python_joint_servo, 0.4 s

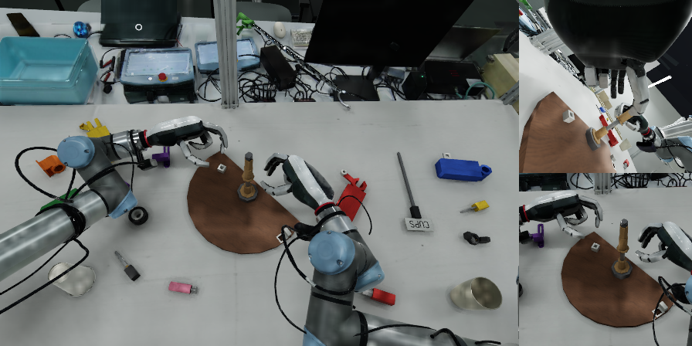R joints 24 -58 99 -215 -40 -53, 581 -106 147, 22 94 -26, 97 -22 2, 36, tips -29 110 191, -30 161 192, -52 159 185, -19 106 114, -62 116 85. L joints -48 -139 -43 -50 108 41, 652 40 162, -72 -65 24, -69 71 -15, 62, tips -66 -92 182, -64 -172 185, -84 -159 173, -37 -102 119, -79 -117 77. Camera 186 -29 844, 50 -7 -86, -6 -100 5
right.servo_j([0.410, -1.004, 1.727, -3.748, -0.702, -0.922])
right.gripper.move(0.036)
right.move_thumb(-0.029, 0.110, 0.191)
right.move_index(-0.030, 0.161, 0.192)
right.move_middle(-0.052, 0.159, 0.185)
right.move_ring(-0.019, 0.106, 0.114)
right.move_little(-0.062, 0.116, 0.085)
left.servo_j([-0.836, -2.433, -0.746, -0.874, 1.886, 0.714])
left.gripper.move(0.062)
left.move_thumb(-0.066, -0.092, 0.182)
left.move_index(-0.064, -0.172, 0.185)
left.move_middle(-0.084, -0.159, 0.173)
left.move_ring(-0.037, -0.102, 0.119)
left.move_little(-0.079, -0.117, 0.077)

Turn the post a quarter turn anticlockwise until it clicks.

right.servo_j([0.413, -1.010, 1.734, -3.747, -0.703, -0.920])
right.gripper.move(0.043)
right.move_thumb(-0.029, 0.111, 0.191)
right.move_index(-0.030, 0.160, 0.192)
left.gripper.move(0.060)
left.move_index(-0.064, -0.173, 0.185)
